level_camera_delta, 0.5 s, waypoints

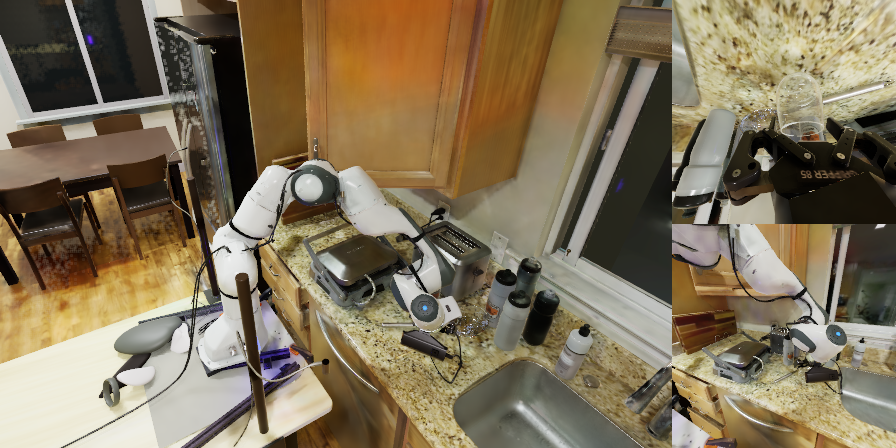R 322 996 918, 28 79 55, -88 -2 48, 85. Camera 1085, 0 54 84, 100 0 0

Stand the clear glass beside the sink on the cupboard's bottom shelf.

R504507502498500498500
